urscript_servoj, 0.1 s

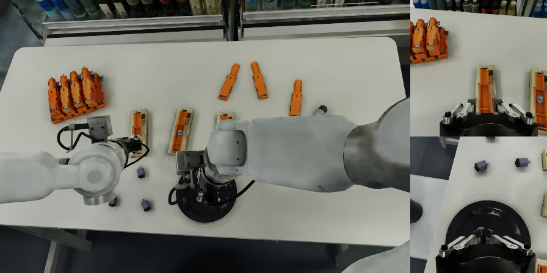R joints 44 56 -110 103 57 -18 -28, 389 -63 21, -6 34 -94, 99 17 0, 5. L joints -20 -55 81 -107 -128 -9 -68, 537 121 50, 59 9 -80, 14 -99 -1, 30. Camera 154 -205 872, 42 15 -90, 6 -99 -13
servoj([0.7695, 0.9846, -1.9226, 1.8043, 1.0018, -0.3063, -0.4869]) # right
rq_move(242) # right
servoj([-0.3544, -0.9592, 1.4121, -1.8704, -2.2360, -0.1556, -1.1951]) # left
rq_move(170) # left

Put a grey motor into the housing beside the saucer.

rq_move(255) # right
servoj([-0.3649, -0.9392, 1.4123, -1.9526, -2.2316, -0.1853, -1.2322]) # left
rq_move(153) # left
